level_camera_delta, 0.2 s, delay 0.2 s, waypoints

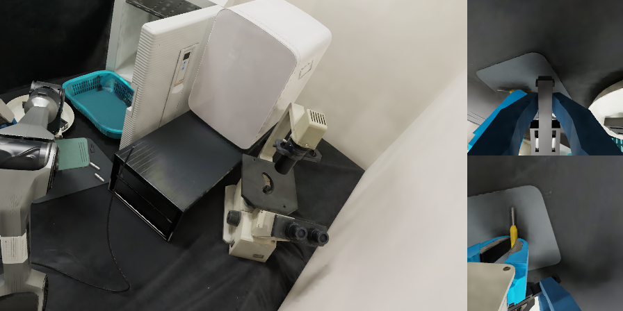R -251 864 658, -4 99 12, -92 1 -39, 11. L -336 823 690, 53 84 -10, -24 26 94, 15. Camera 879, 25 67 70, 94 -35 0

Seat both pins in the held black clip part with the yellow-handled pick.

R501479497499500501496 L500500500499500500495
